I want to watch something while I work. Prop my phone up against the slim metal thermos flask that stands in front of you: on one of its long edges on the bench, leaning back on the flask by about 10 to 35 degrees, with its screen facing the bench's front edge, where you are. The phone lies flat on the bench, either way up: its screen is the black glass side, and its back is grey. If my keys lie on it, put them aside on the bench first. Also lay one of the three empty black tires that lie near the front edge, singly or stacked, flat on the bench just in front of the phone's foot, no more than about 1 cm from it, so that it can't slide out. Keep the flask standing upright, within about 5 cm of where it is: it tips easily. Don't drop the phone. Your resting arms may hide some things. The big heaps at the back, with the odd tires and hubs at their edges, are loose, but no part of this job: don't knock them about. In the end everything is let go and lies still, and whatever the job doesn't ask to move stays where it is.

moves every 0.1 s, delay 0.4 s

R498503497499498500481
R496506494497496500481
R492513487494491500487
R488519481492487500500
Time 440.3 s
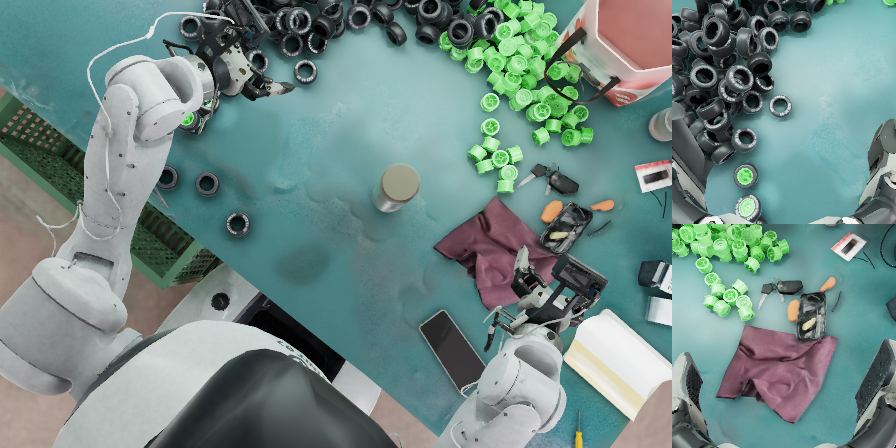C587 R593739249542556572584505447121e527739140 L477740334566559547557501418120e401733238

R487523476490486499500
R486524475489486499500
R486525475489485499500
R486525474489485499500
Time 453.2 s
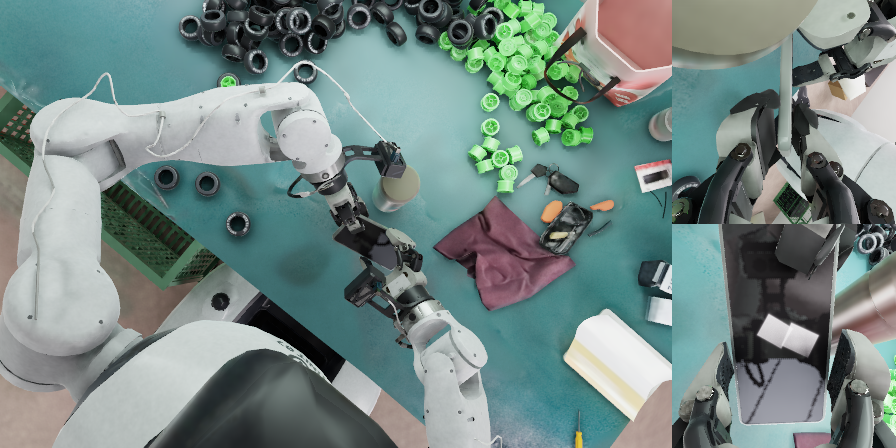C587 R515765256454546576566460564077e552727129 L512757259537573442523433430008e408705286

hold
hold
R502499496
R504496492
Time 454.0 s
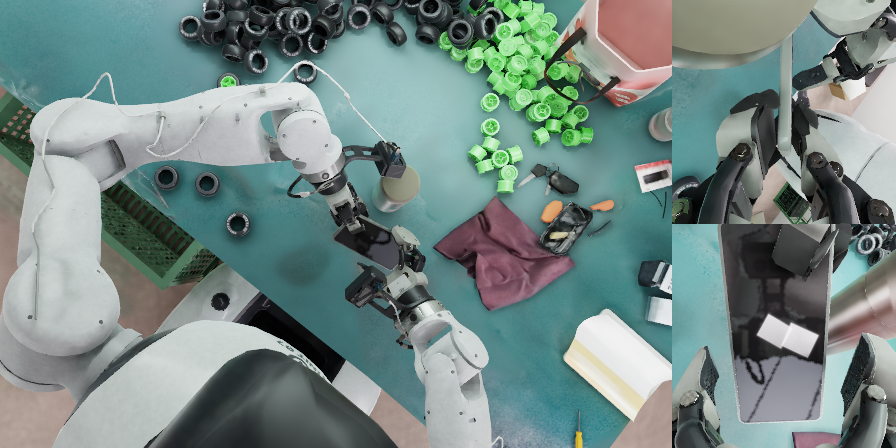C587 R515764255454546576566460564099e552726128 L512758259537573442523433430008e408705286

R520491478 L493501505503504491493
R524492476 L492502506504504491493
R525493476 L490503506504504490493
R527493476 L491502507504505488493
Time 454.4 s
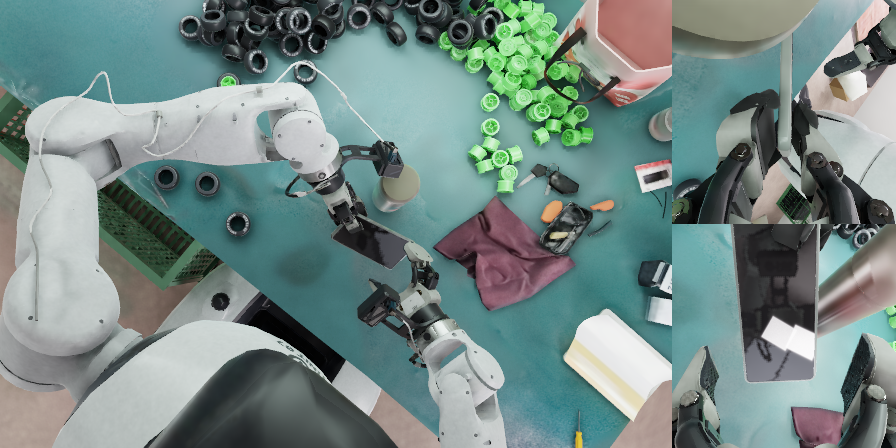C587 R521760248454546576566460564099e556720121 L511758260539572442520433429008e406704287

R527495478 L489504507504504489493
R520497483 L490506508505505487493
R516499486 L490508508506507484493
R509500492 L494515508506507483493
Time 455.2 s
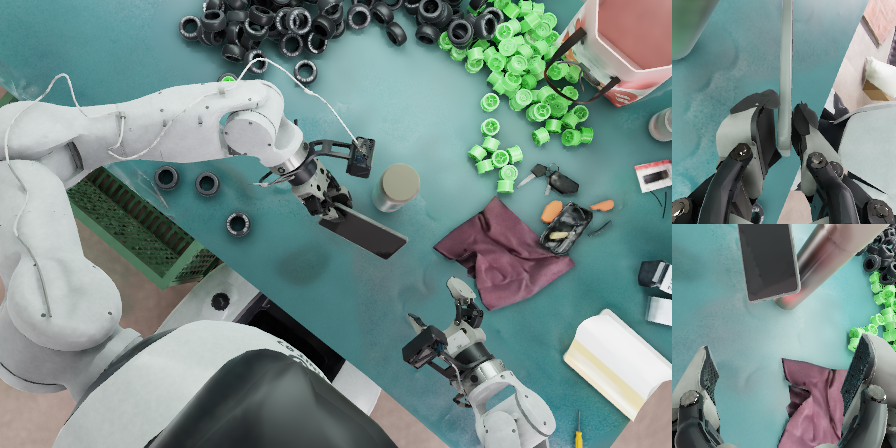C587 R538754233454546576566460564099e566700110 L504761264554563445484443419008e394702284

L504525504505506483493
L504526505504506484493
L505524505504505484493
L505514504501502490493
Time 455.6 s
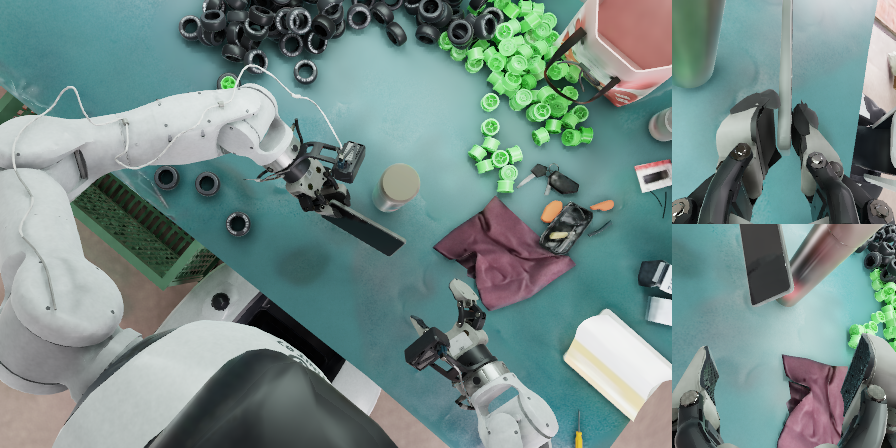C587 R538754232454546576566460564099e566699110 L504771266562555444462458417008e394707280

L504512504500502496493e514496510
L506512506501502497493e517497510
L505513506
L504510505501500498493
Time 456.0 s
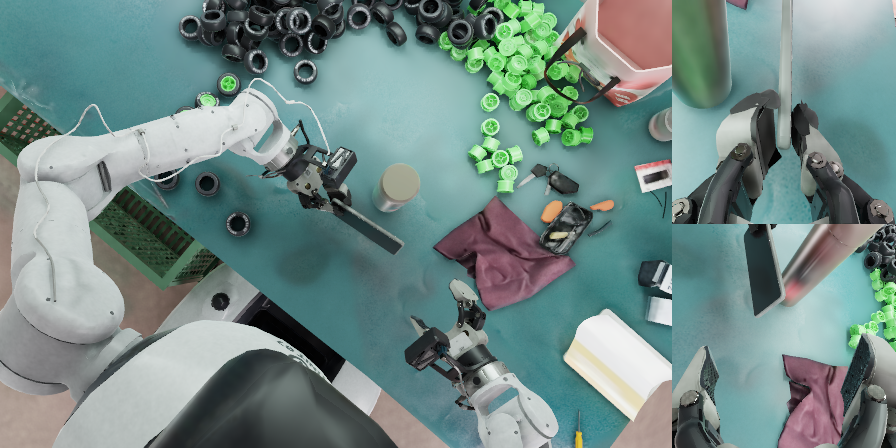C587 R538754232454546576566460564099e566699110 L505781268568544442448474419008e399714276

L504507504
L504504503e511494509
L504502503e511491512
L502503504
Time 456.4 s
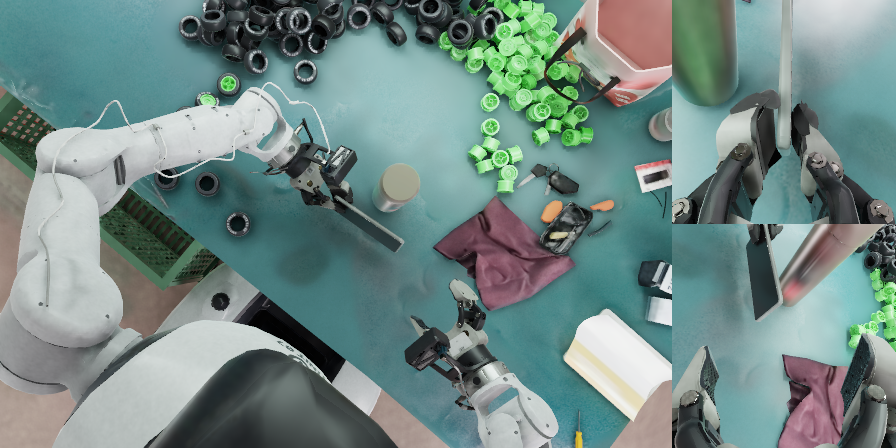C587 R538754232454546576566460564099e566699110 L506786270569543441445477419008e405714279

L502505505
L504504504
L503502502e511495507
L502500501e508494507
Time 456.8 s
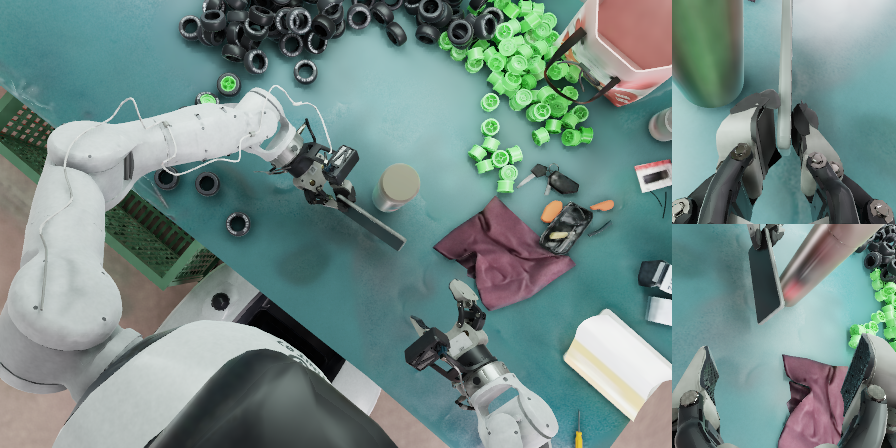C587 R538754232454546576566460564099e566699110 L507788271569542441445478419008e408713280

hold
hold
L501499502
L501499502
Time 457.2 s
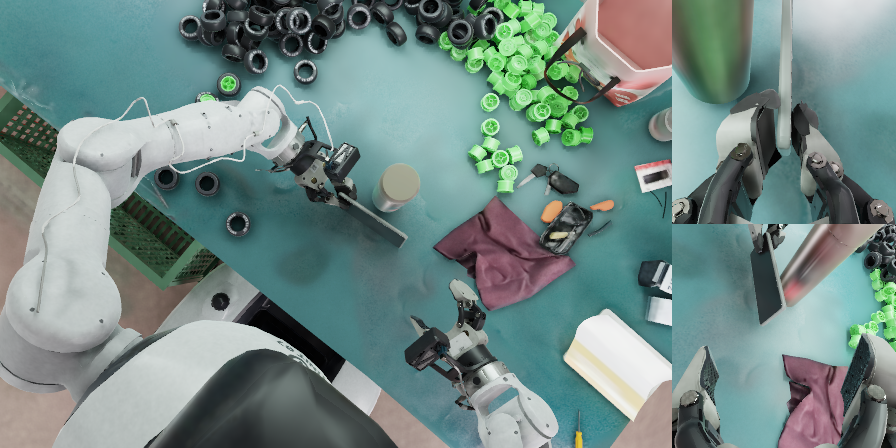C587 R538754232454546576566460564099e566699110 L508790272569542441445478419008e411712281

hold
hold
hold
L502501501
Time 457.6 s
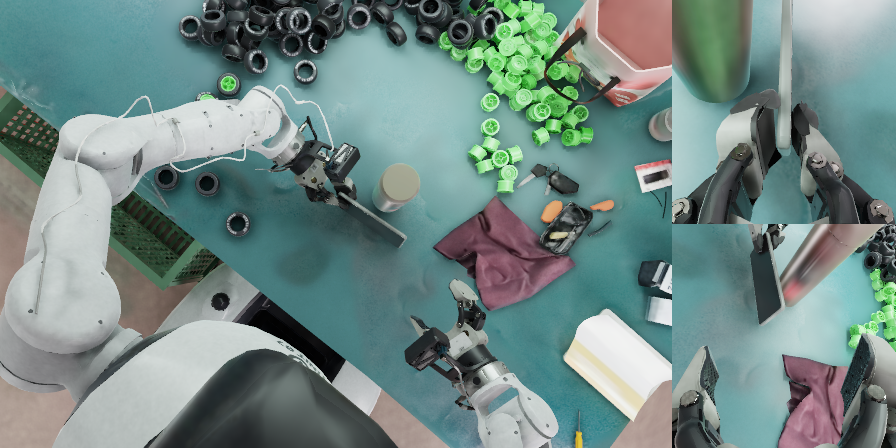C587 R538754232454546576566460564099e566699110 L508790272569542441445478419008e411712282

L503503503
L503504504
L503505504e514496505
L501505502e513495506
L499505501
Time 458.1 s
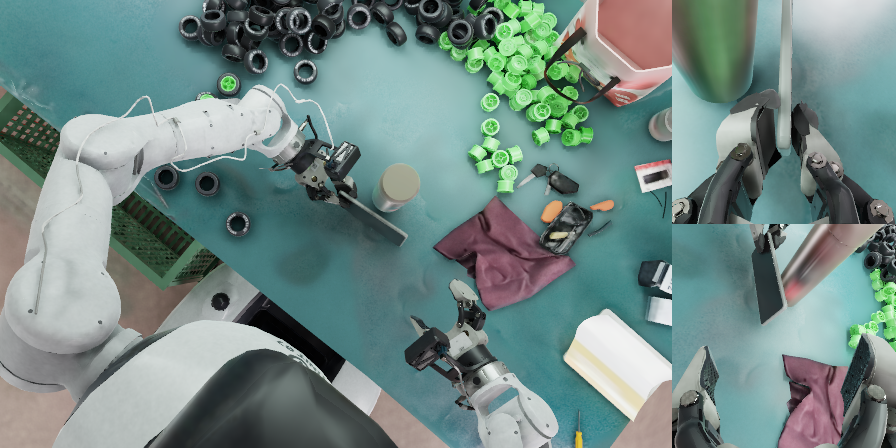C587 R538754232454546576566460564099e566699110 L508790273570542442445478419008e412712282

L499505500
L501504500
L501504499
L500504499e509497503
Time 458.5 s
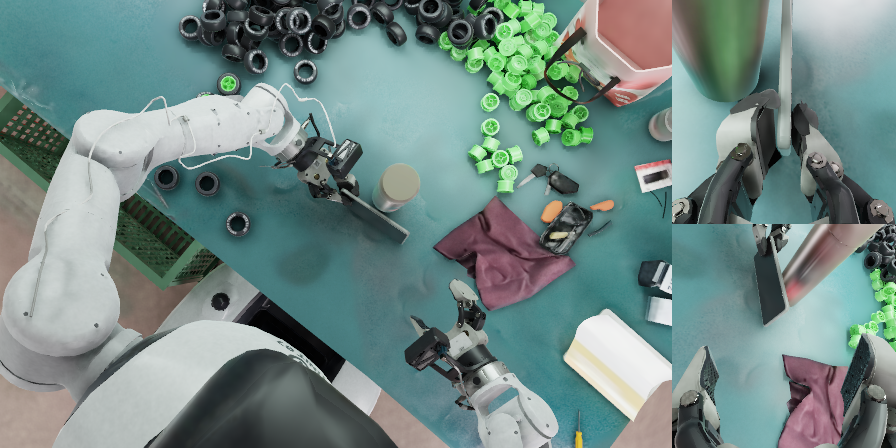C587 R538754232454546576566460564099e566699110 L509792274569542441445478419008e416711284

L500505499e510497503
L498506500
L500500500500500500493
hold
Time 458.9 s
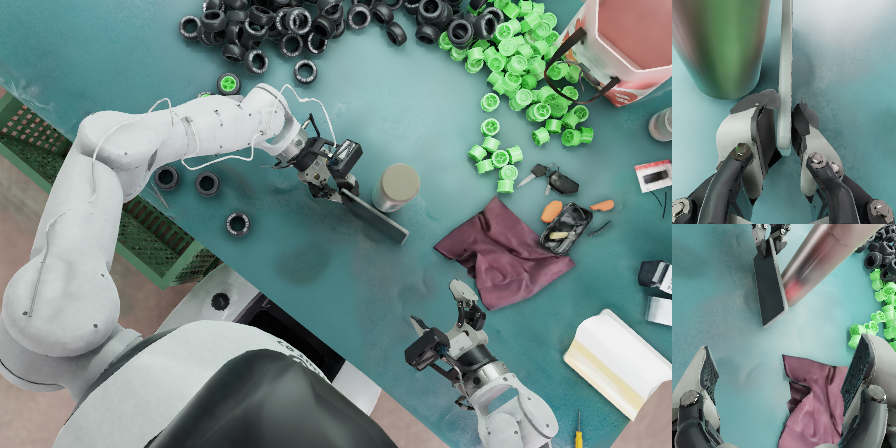C587 R538754232454546576566460564099e566699110 L509793274570541442446478419008e418711284

L499500500
hold
hold
hold
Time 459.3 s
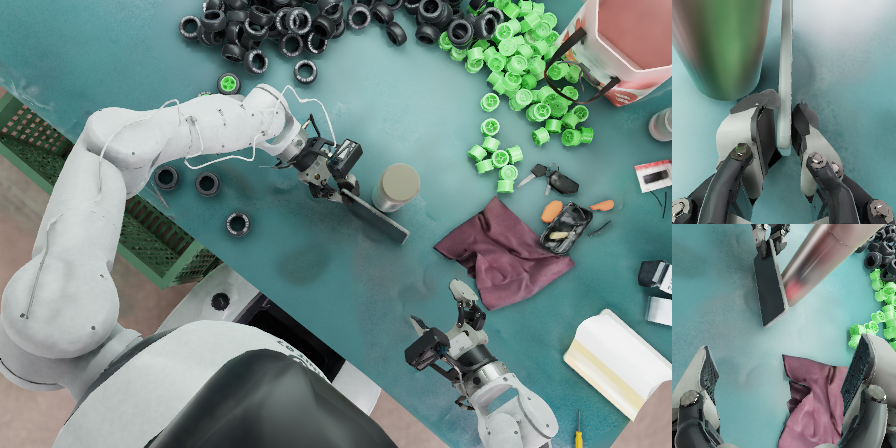C587 R538754232454546576566460564099e566699110 L509793274570541441445478419008e419710284

hold
L500500501500500500533
L500500500500500500533
L500500500500500500525
L499501500500500500507
hold
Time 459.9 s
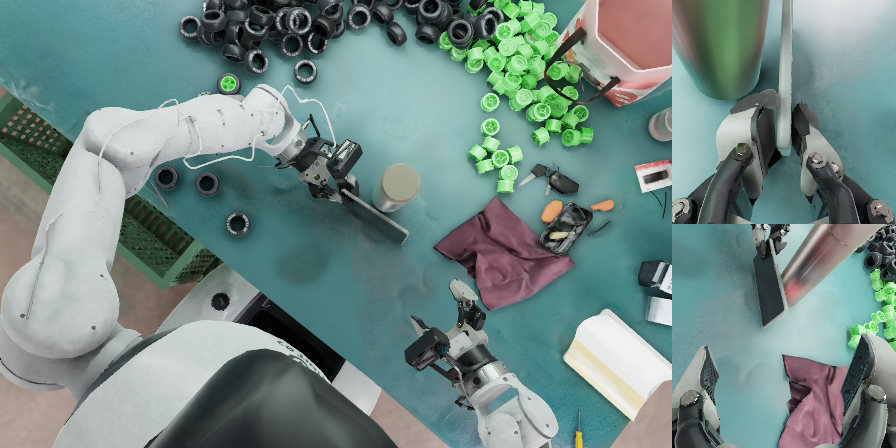C587 R538754232454546576566460564099e566699110 L509793274570541441445478419011e419710285

hold
hold
hold
hold
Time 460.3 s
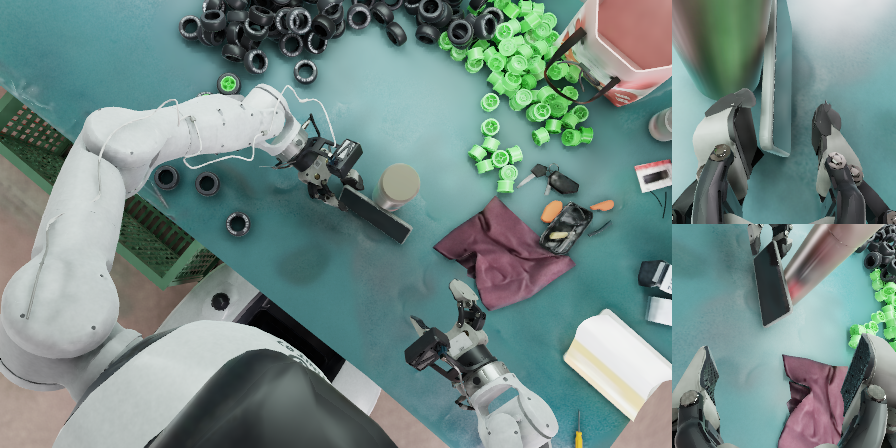C587 R538754232454546576566460564099e566699110 L509793274570540441445478419040e418710285

L496497504
L491495508
L481490515
L475486519501500501500
L481490515
L478492504504499503500e478479510
L470493495506499504500e465473510
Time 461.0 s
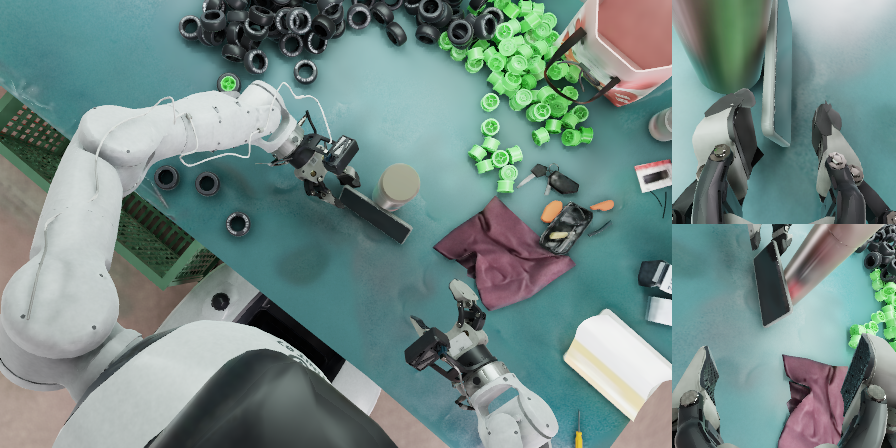C587 R538754232454546576566460564099e566699110 L507791276570540441445478419040e417709285

L465493495506499505500
L469493490506499505500
L469493486507498505500
L466494484507498506500
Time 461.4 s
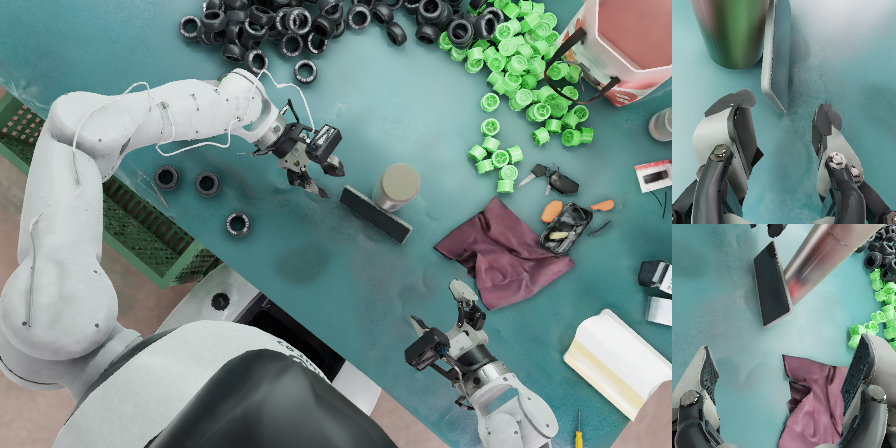C587 R538754232454546576566460564099e566699110 L495788280569547445448480417040e406701288

L475496486504499504500
L476495487505498504500
L471496486507498505500
L464495484507498506500
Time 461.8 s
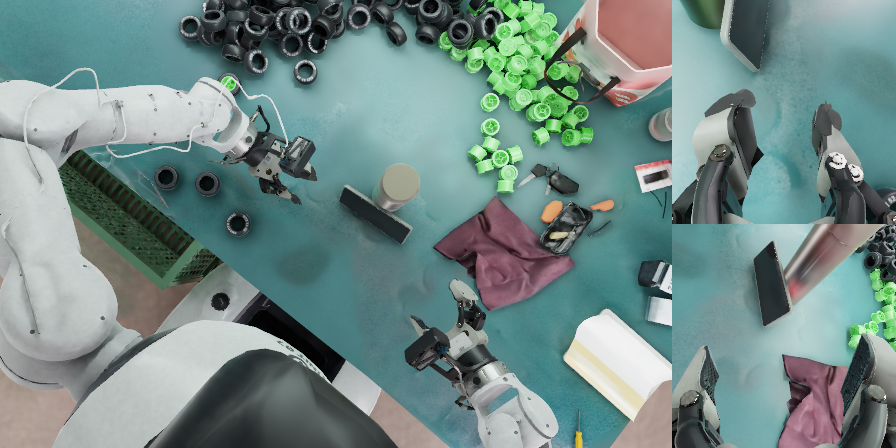C587 R538754232454546576566460564099e566699110 L484787277567556452451485414040e393692289

L475496487505499504500
L475496487505498504500
L471496486507498505500
L466497484507498507500
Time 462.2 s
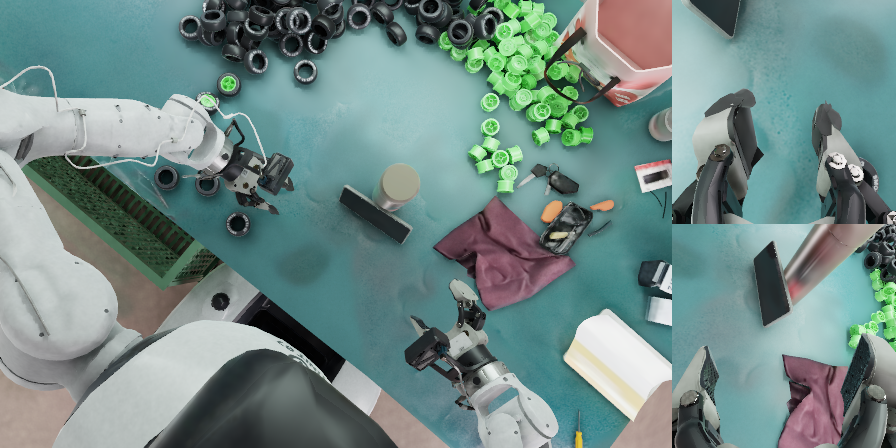C587 R538754232454546576566460564099e566699110 L473786272564565459454490412040e382684286

L476497487505498505500
L481503490503499503500
L484508492503499503500
L485509493503499503500
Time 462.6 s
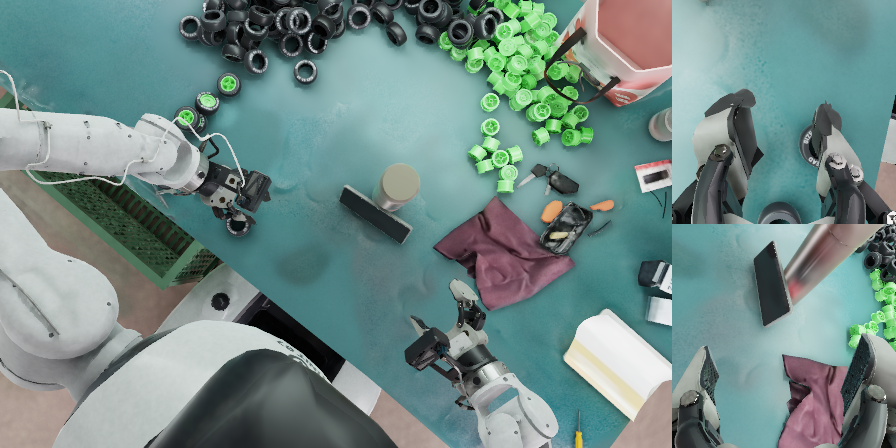C587 R538754232454546576566460564099e566699110 L462785268560573468457495410040e374677281

L488507493
L490506495502499502500
L494506497
L497506498
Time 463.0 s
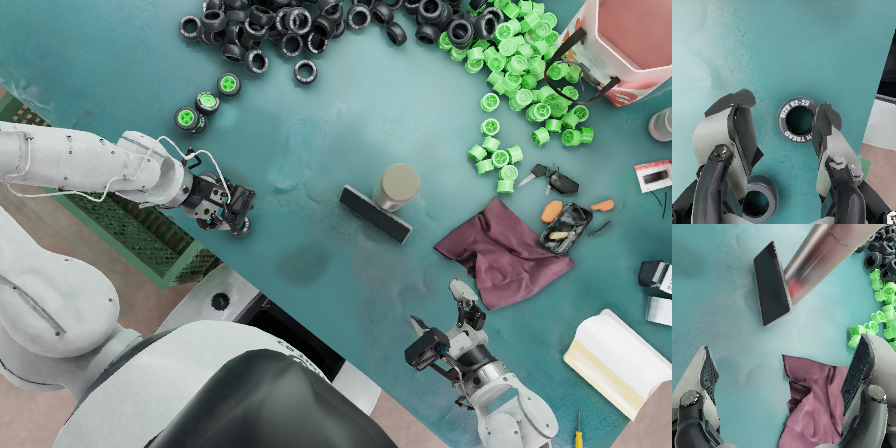C587 R538754232454546576566460564099e566699110 L455787264557577473459499409040e370673279

L499507499
L499508499
L499508498
L499506499
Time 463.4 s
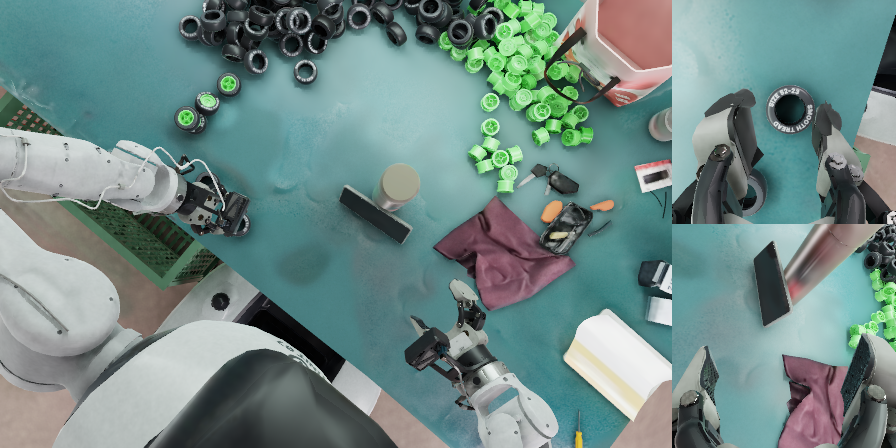C587 R538754232454546576566460564099e566699110 L452789263556579476460500408040e370673278

L500503499
hold
hold
hold
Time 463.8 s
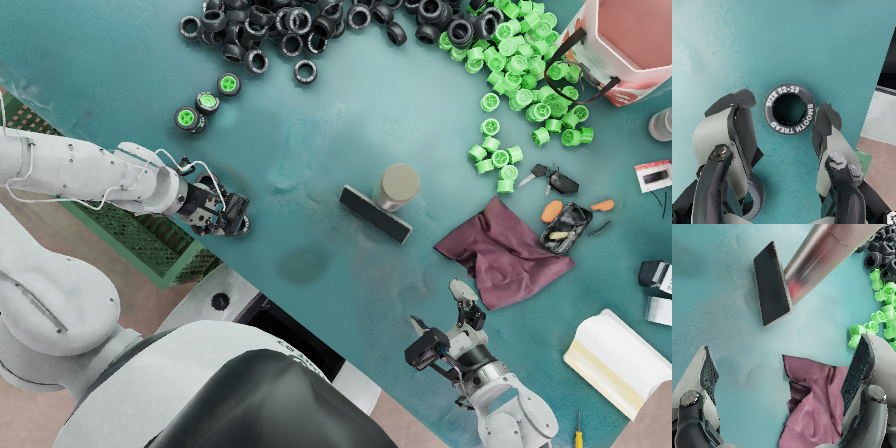C587 R538754232454546576566460564099e566699110 L451792263556579476460500408040e371675279

hold
L500500499500500500536
L500500500500500500536
L500505500500500500524
L499511500500500500506
L499515499
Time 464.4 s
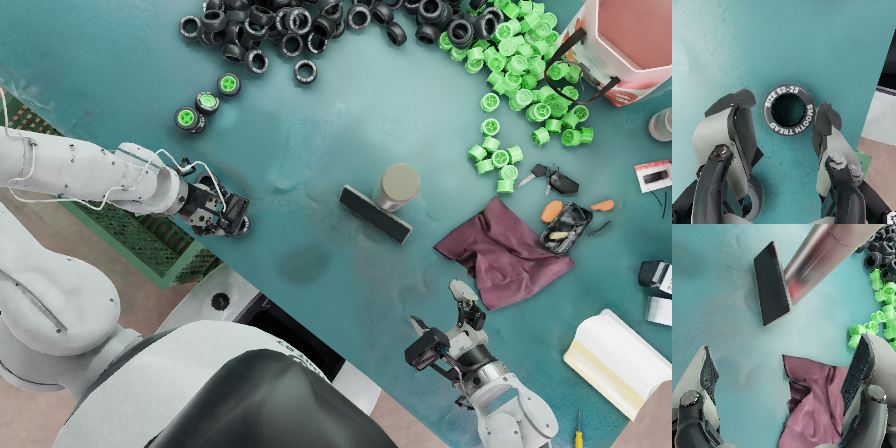C587 R538754232454546576566460564099e566699110 L451793263556579476460500408046e371675279

L499515500
L499512500
L499510500
L499508500
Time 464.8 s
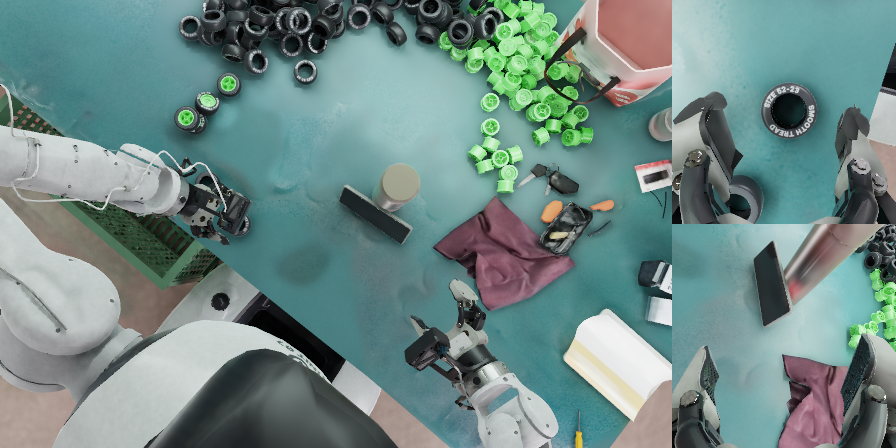C587 R538754232454546576566460564099e566699110 L451795263556579476460500408075e372677280

L500506500
L499506500
L500507500
L499507500
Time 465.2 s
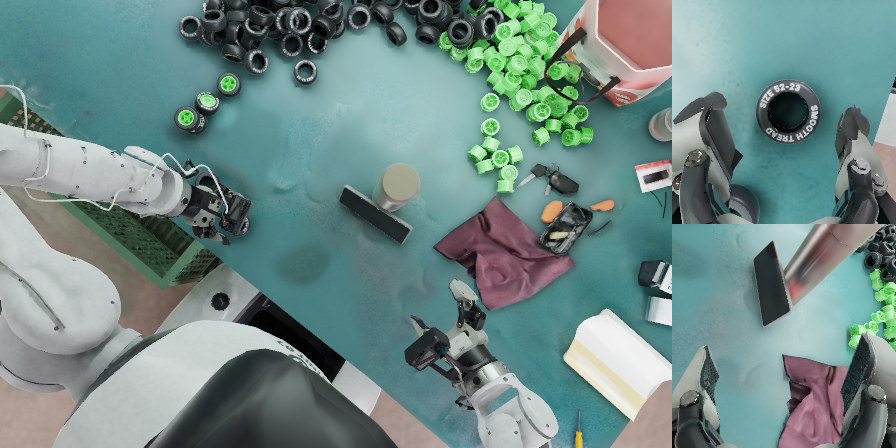C587 R538754232454546576566460564099e566699110 L451800263556579476460500408075e374680281

L500504500
L499502500
hold
hold
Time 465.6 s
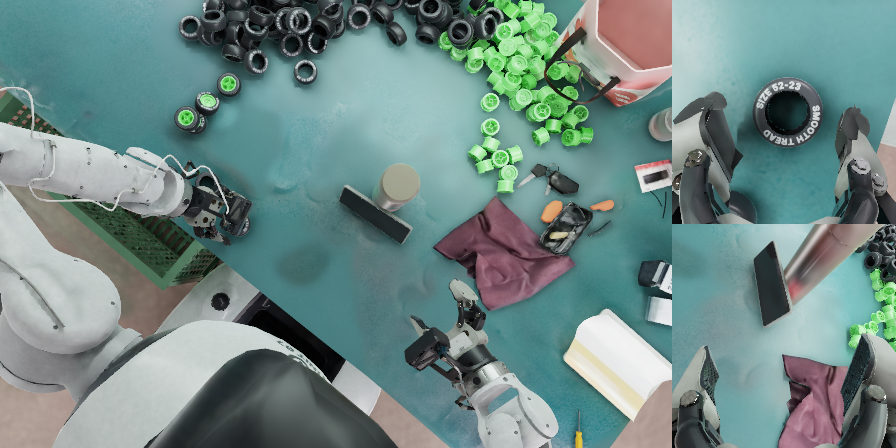C587 R538754232454546576566460564099e566699110 L451802263556579476460500408075e375682281

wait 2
L501500500500500500460
L500500500500500500460
L500500500500500500471
L500500501500500500486
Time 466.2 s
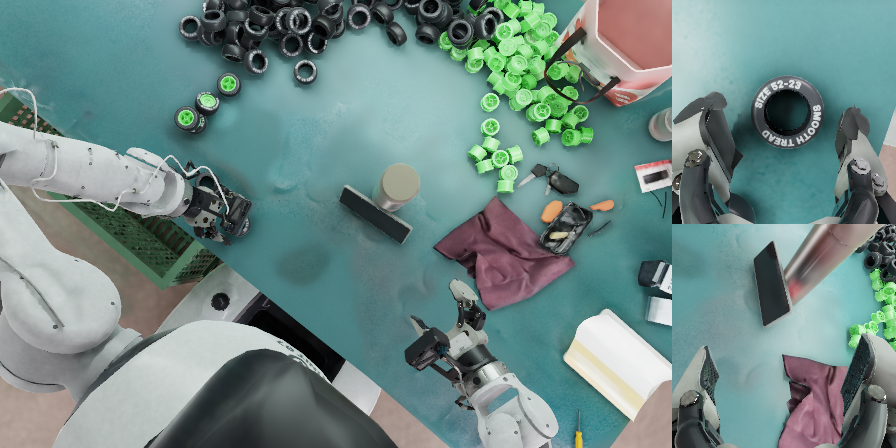C587 R538754232454546576566460564099e566699110 L451803263556579476460500408075e375683281

L500500501500500500487
L500500500500500500488
L500500500500500500488
hold
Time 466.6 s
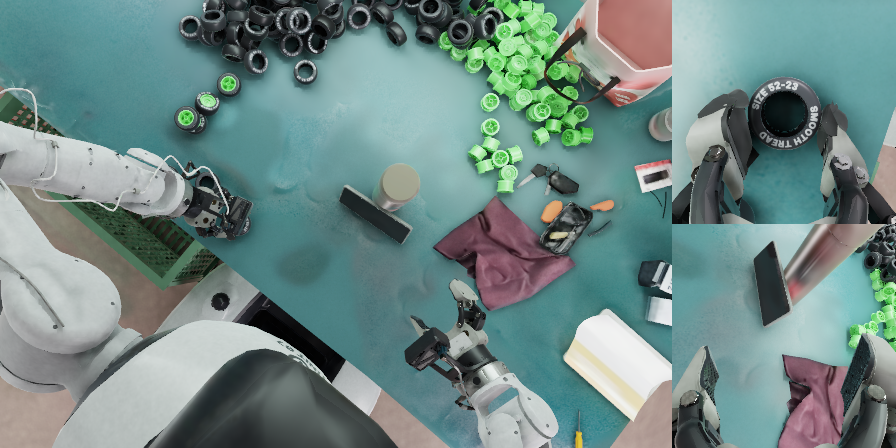C587 R538754232454546576566460564099e566699110 L451803263556579475460500408048e375683281

hold
L500499500
L500498500
L501489500
L501480500
L512477500500496500490
L521478498500491499490
L532485494500488498490
L535494493500486500490
L530498491499489500490
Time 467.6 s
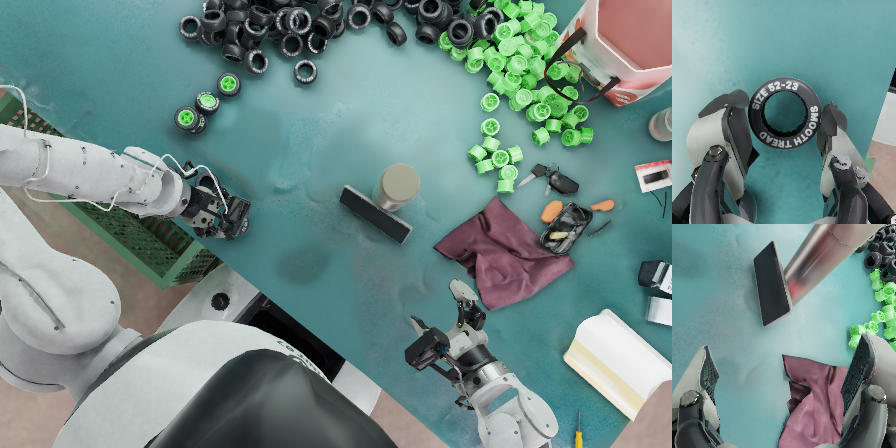C587 R538754232454546576566460564099e566699110 L451799262555580476461499408047e374680280

L530499490499489499490
L533501492500487499490
L531499490499489499490
L531499490499489499490
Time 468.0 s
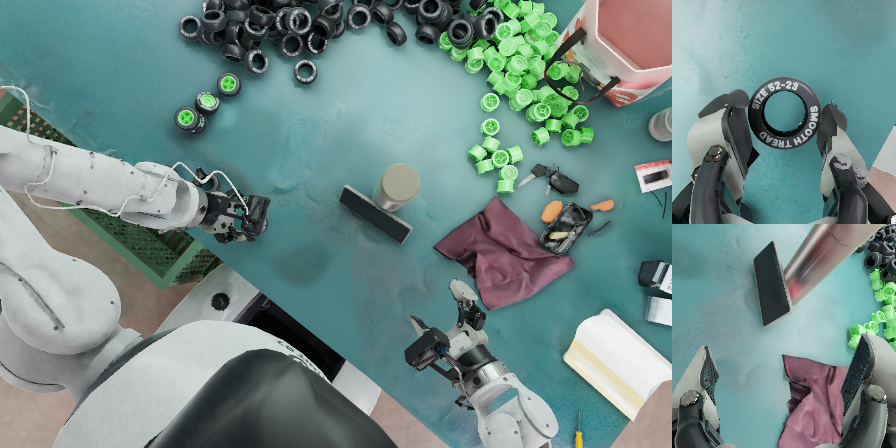C587 R538754232454546576566460564099e566699110 L463795262559580487478500403047e375682281

L534500491499486500490
L531499489499489499490e514527495
L531499490499489499490e515529493
L533501492499486500490
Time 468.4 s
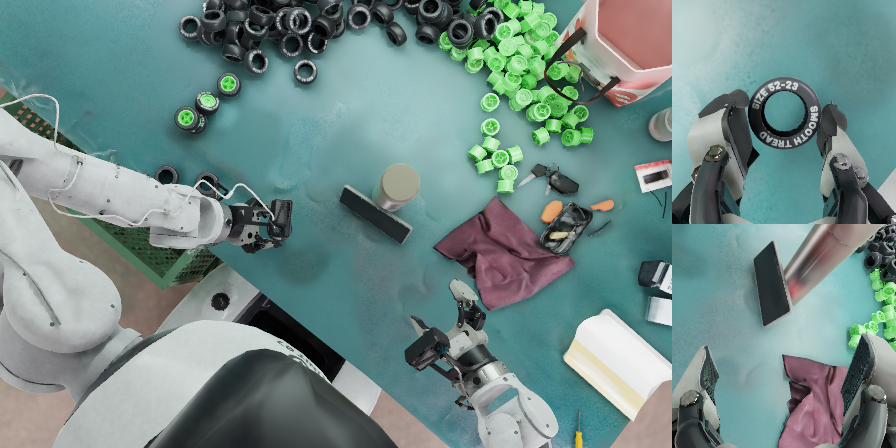C587 R538754232454546576566460564099e566699110 L475795260561580498495501400047e380689282

L531500491499488499490
L530500491500488499490
L532502492500486500490
L531500491499489499490
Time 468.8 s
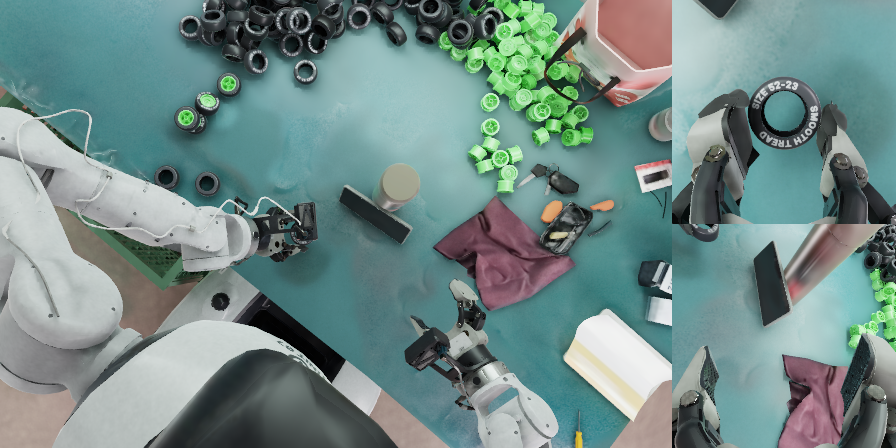C587 R538754232454546576566460564099e566699110 L488795258560580509514501401047e387700281

L529502495499489500490e520527482
L526505498499489500490e519527478
L525505496499490499490
L516508502500494500490
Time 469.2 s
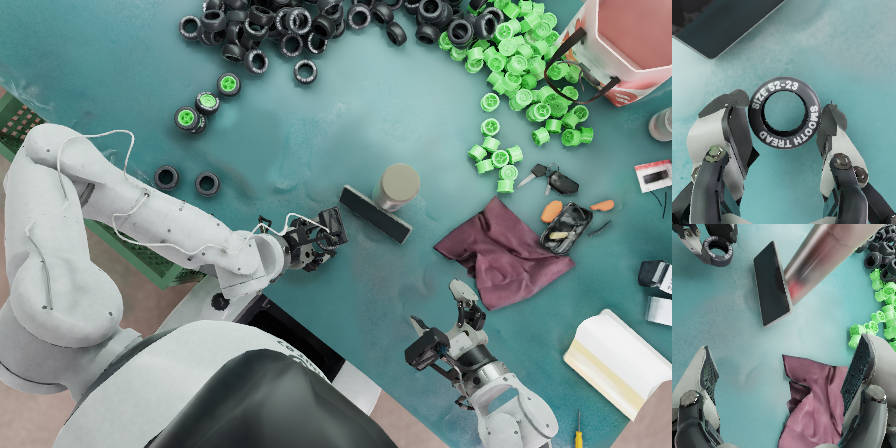C587 R538754232454546576566460564099e566699110 L501795256558579520532501405047e397711278

L512509505
L508509507500498500490e501509487
L507506505e498510485
L504506503
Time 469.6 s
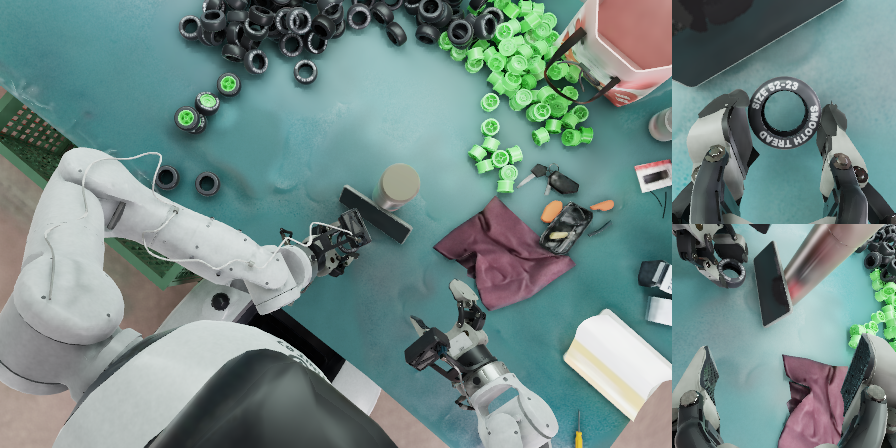C587 R538754232454546576566460564099e566699110 L510797256555579527544500410047e405720271

L503505503
L503505504
L503505504e499505491
L503504504e498506489
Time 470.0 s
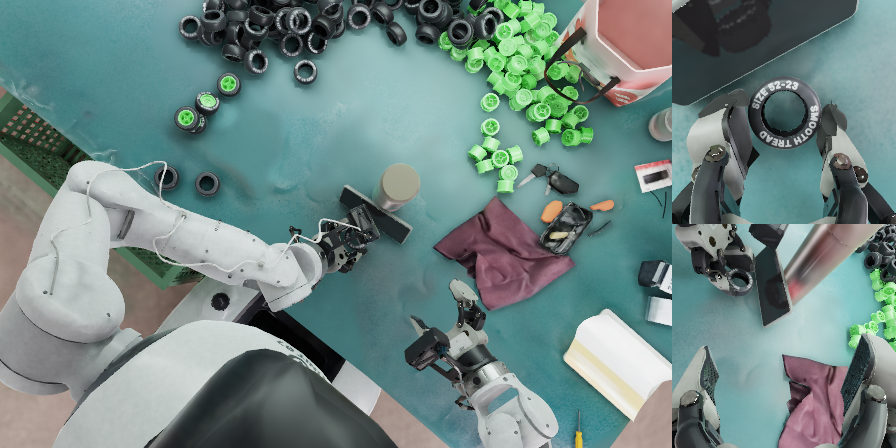C587 R538754232454546576566460564099e566699110 L514800258554579528546500411047e407724267

L501503502
hold
hold
hold
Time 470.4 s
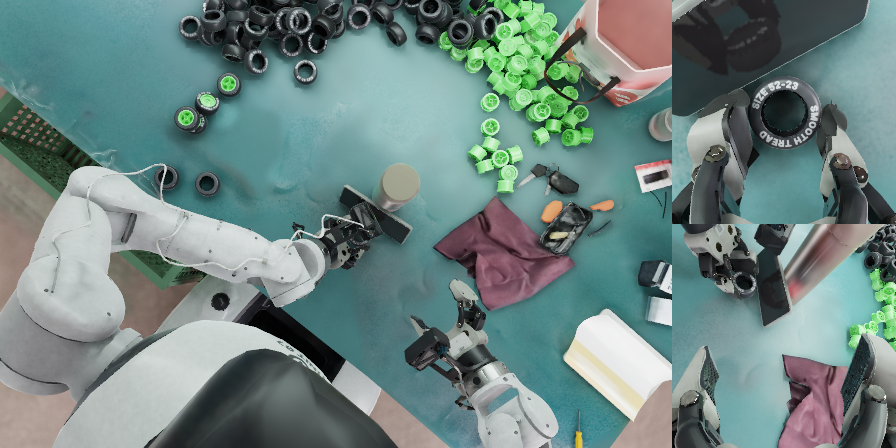C587 R538754232454546576566460564099e566699110 L515802260555579529546500411047e407725265

hold
L500500500499499500518
L500500500499499500518
L500496499500500500514
L499491498
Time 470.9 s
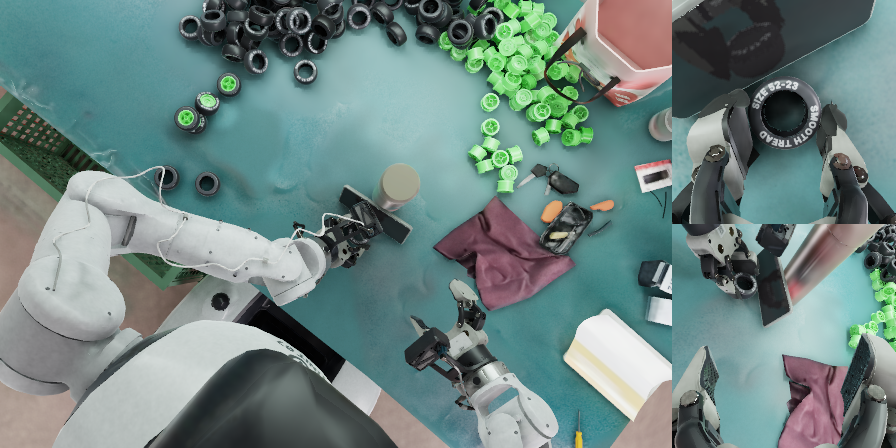C587 R538754232454546576566460564099e566699110 L515803261554579529546500411047e406726264

L495477496e489499497
L491467495e483497497
L484460492
L480458493
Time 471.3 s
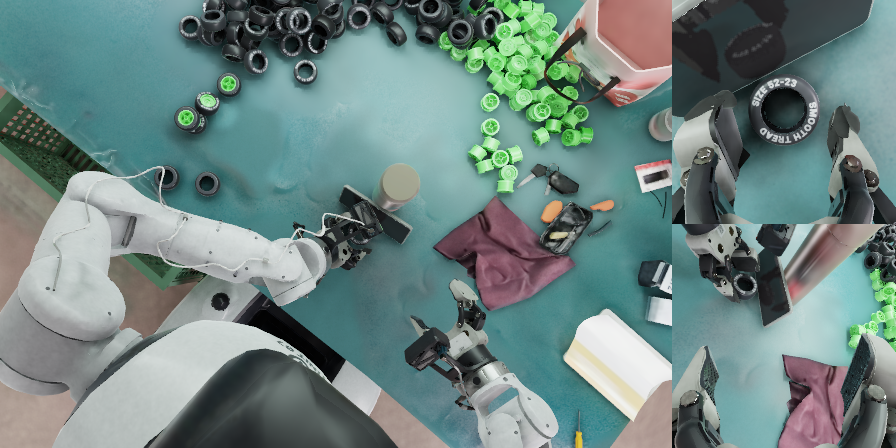C587 R538754232454546576566460564099e566699110 L515802260554579528547500412064e406725264

L483468495
L489479496e483499491
L494490499e488503487
L497498498
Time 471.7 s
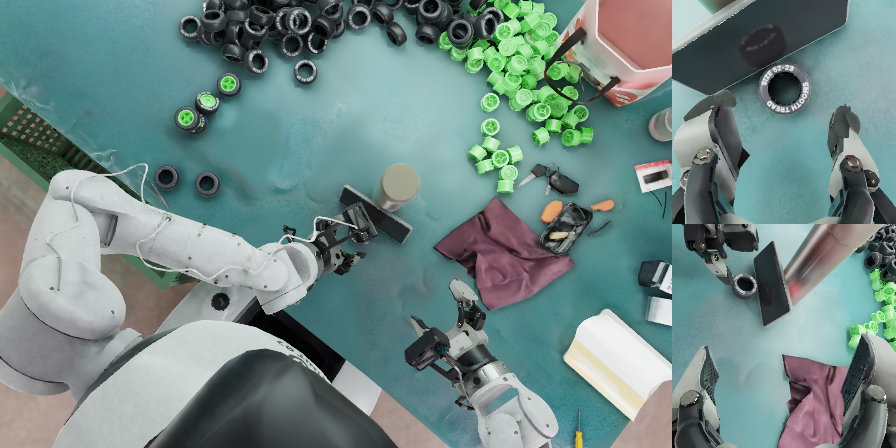C587 R538754232454546576566460564099e566699110 L510789258554579529547500412064e400724264

hold
hold
hold
hold
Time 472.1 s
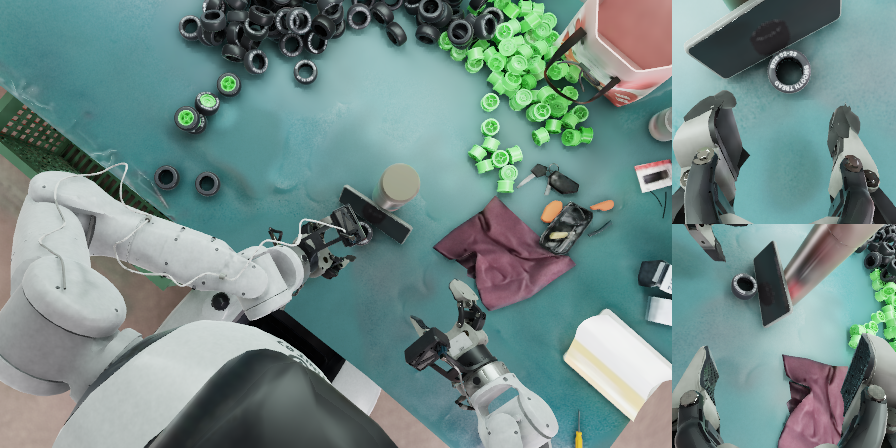C587 R538754232454546576566460564099e566699110 L506782257554579529547500411064e395722263

hold
hold
hold
hold
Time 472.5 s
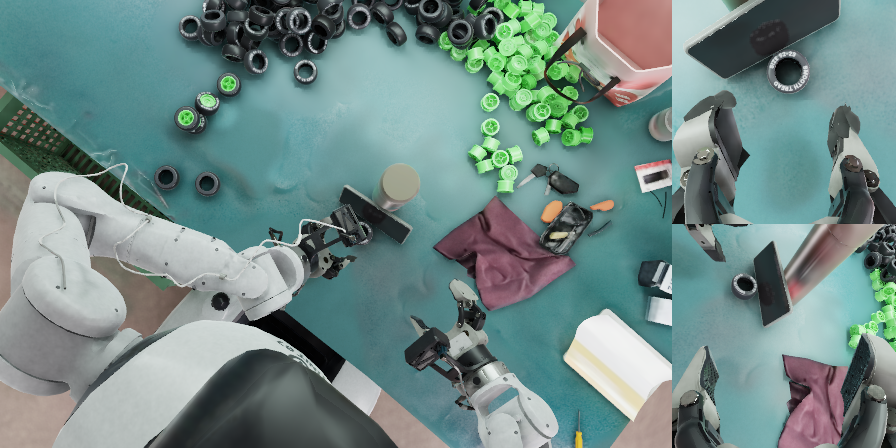C587 R538754232454546576566460564099e566699110 L507782256554579528547500412064e395722263

hold
hold
hold
hold
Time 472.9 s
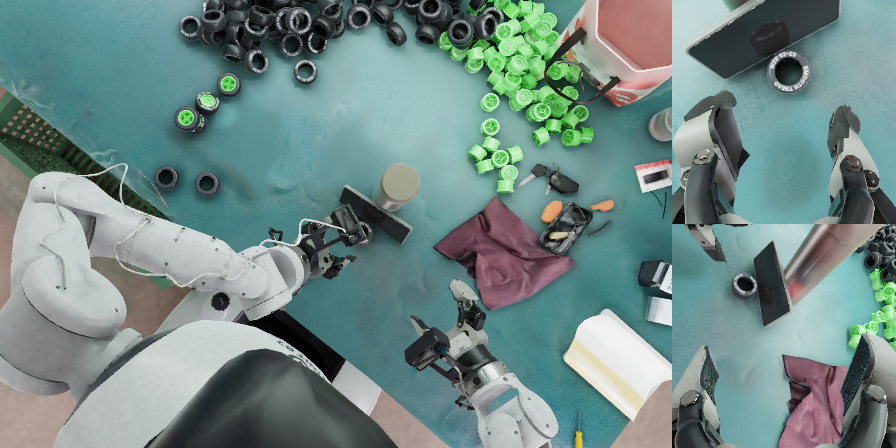C587 R538754232454546576566460564099e566699110 L507782256554579529547500412064e395722263

hold
hold
hold
hold
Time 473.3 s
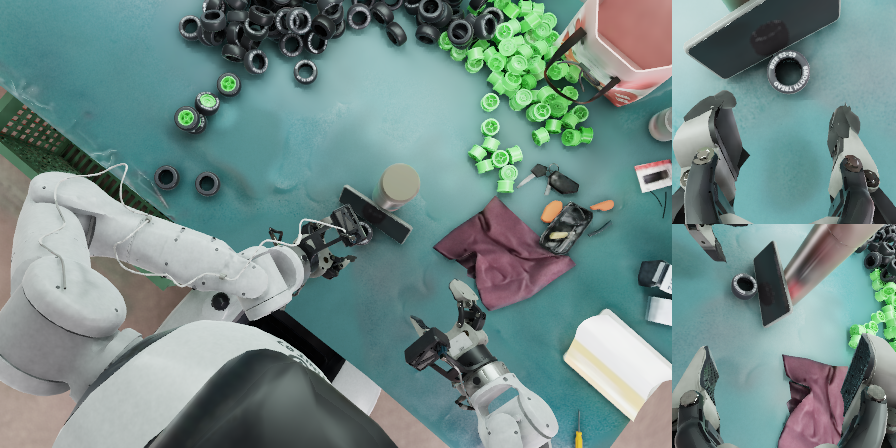C587 R538754232454546576566460564099e566699110 L507782256554579529547500412064e395722263

done
